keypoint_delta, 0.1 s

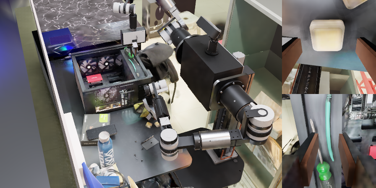R -45 1092 1610, -1 100 0, -96 0 -27, 20. L 100 1362 1302, 24 96 15, -54 0 84, 54. Camera 1392, 0 66 75, 100 0 0

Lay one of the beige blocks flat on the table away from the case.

R500500500495500499504501501 L500503499502500496496499503
